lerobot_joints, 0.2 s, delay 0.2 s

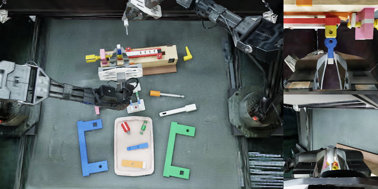R joints -44 27 -12 43 48 20, 321 31 174, -2 70 -71, 8 -71 -70, 14. L joints -1 29 8 70 85 53, 200 57 157, 94 11 -32, -11 99 0, 10. Camera -180 -17 993, 25 -1 -97, 1 -100 1
{"right_j1.pos": -44.5, "right_j2.pos": 26.7, "right_j3.pos": -12.2, "right_j4.pos": 42.9, "right_j5.pos": 48.3, "right_j6.pos": 19.9, "right_grip.pos": 23, "left_j1.pos": -0.8, "left_j2.pos": 29.2, "left_j3.pos": 8.1, "left_j4.pos": 70.3, "left_j5.pos": 84.6, "left_j6.pos": 52.7, "left_grip.pos": 16}

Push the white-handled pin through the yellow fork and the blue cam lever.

{"right_j1.pos": -44.3, "right_j2.pos": 26.7, "right_j3.pos": -12.4, "right_j4.pos": 42.9, "right_j5.pos": 48.5, "right_j6.pos": 19.7, "right_grip.pos": 0, "left_j1.pos": -0.8, "left_j2.pos": 29.6, "left_j3.pos": 8.2, "left_j4.pos": 70.2, "left_j5.pos": 84.4, "left_j6.pos": 52.3, "left_grip.pos": 0}
